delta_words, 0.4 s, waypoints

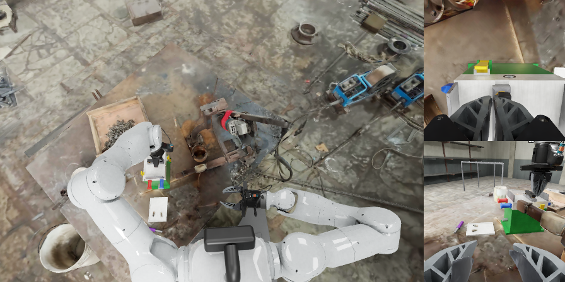R 49 1012 184, -96 25 11, 11 0 99, 42. L -254 1037 378, -1 100 0, 5 0 -100, 1. Camera 1213, -1 91 41, 100 1 0

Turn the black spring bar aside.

R right 0 tipaway 0 close 1 L left 4 near 33 tipaway 0 open 15
